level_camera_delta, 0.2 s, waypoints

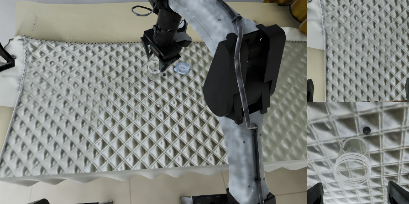R 23 469 377, -16 99 -5, 58 5 -81, 68. L -297 263 202, -1 89 45, 100 -1 5, 98. Camera 556, 3 90 44, 100 -3 0

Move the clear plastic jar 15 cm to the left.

R497499504512473498501 L500500500500500500501
